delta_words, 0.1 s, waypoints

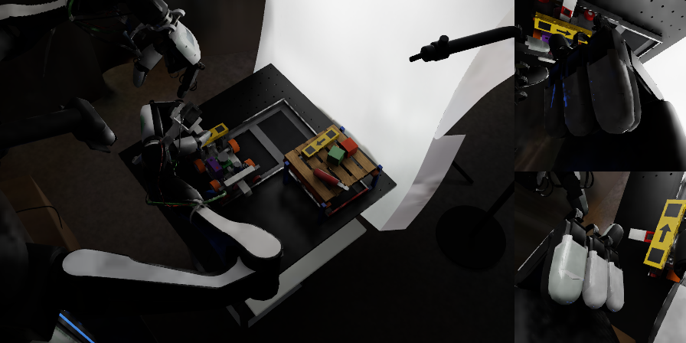R -144 992 708, 53 74 40, 64 -4 -77, 55, tips 35 111 72, 37 31 78, 23 74 6, 39 72 -7, 54 70 -20. L -222 947 784, -21 54 -81, 80 57 17, 87, tips 30 -130 77, 33 -17 81, 19 -74 13, 34 -73 0, 48 -73 -14. Camera 1142, 0 86 51, 100 0 0

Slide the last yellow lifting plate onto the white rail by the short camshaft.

R right 9 up 24 near 4 tipaway 6 ccw 3 tipright 15 open 9t500501500i500499500 L right 0 tipaway 0 open 5t500501500i500499500r500500500
